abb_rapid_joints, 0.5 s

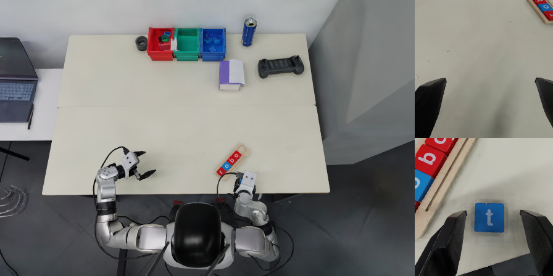R joints 4 -27 4 -49 88 56 -82, 215 -169 35, 62 -15 -77, -25 -97 -1, 51. L joints -4 56 16 0 -27 22 -73, 272 221 102, 44 -75 -50, -84 -54 7, 83. Camera 46 -23 1127, 31 1 -95, 2 -100 -1
T_ROB_R: MoveAbsJ [4.3,-27.0,4.2,-48.7,88.0,55.7,-82.2], vmax, fine, tool0;
T_ROB_R: g_MoveTo 50.8;
T_ROB_L: MoveAbsJ [-4.5,56.3,15.7,0.4,-27.2,22.4,-73.4], vmax, fine, tool0;
T_ROB_L: g_MoveTo 82.8;

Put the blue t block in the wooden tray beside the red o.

T_ROB_R: MoveAbsJ [5.0,-23.8,8.3,-46.4,79.2,54.0,-79.5], vmax, fine, tool0;
T_ROB_R: g_MoveTo 48.0;
